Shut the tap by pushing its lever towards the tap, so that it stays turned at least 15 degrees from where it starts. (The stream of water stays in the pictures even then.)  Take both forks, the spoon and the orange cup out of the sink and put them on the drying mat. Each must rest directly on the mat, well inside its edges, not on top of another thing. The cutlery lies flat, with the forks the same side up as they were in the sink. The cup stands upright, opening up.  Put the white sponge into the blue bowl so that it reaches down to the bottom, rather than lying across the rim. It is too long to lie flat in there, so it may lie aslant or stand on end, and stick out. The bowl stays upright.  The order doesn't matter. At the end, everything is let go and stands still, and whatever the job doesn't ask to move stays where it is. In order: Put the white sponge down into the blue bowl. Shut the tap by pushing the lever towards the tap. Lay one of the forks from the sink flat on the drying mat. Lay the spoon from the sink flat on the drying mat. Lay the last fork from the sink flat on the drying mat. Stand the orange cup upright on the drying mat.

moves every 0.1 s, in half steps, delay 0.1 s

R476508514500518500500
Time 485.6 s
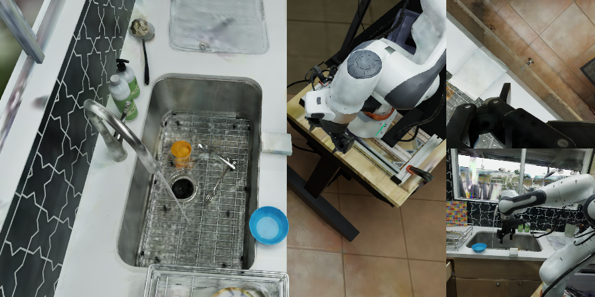C562 R569733375499600503565503424088e657648454

R450516531498536500500
R425526545498554500500
R407532555498564500500
R401534558498568500500
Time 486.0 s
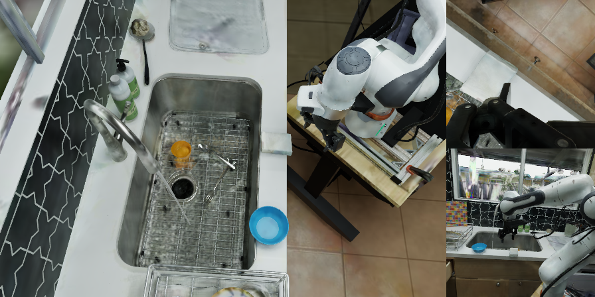C562 R563735379500600502551502414088e656648452

R401534556498570500500
R401534554500570502500
R399534554500570502500
R411546543500560502500
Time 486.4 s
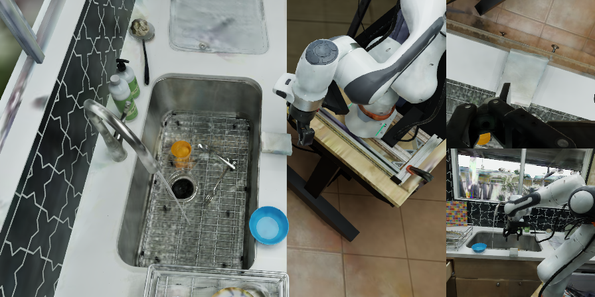C562 R550741387500600500519500402088e651646446

R425558537500550500500
R448558523502532500500
R468554510502518500500
R482534504502510500500
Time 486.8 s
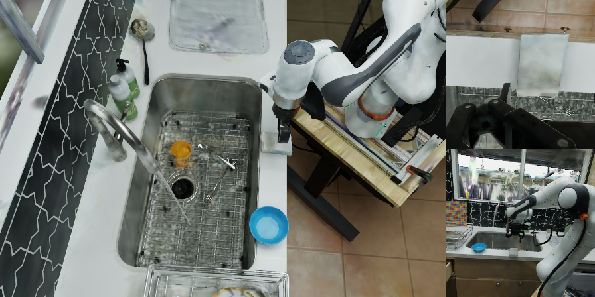C562 R541749393501600500497500400088e644644442

R490516502500506502500
R494504504500506502500
R494498504500506504500
R496498504
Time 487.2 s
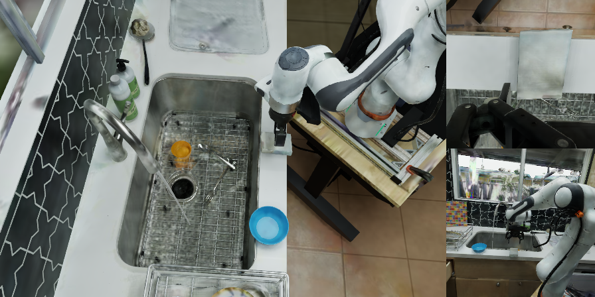C562 R539753392501600500495500400088e641644440

R496498504
R496498506
R498498506
R498498506
R498498506
R498498506
R498498506
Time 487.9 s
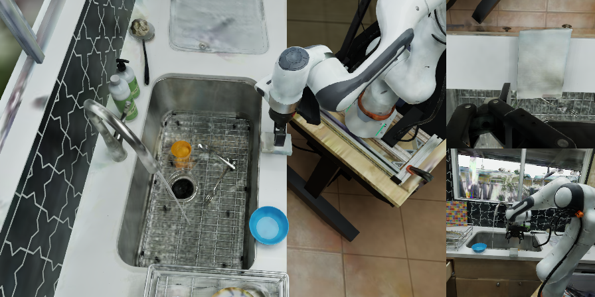C562 R539752392501600500494500400088e641644440

R498498506
R500500506
R500500506
R502500504
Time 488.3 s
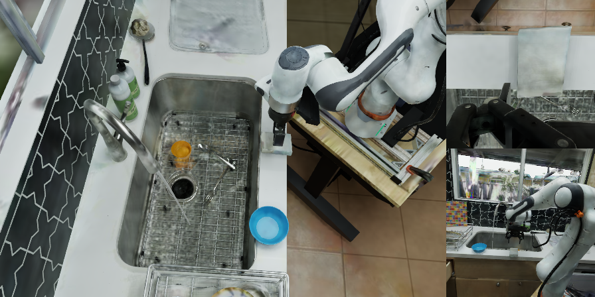C562 R539752392500600500493500400088e641644440

R502498504
R502498504
R500522504
R498544504
R498564504
R496578504502502500500
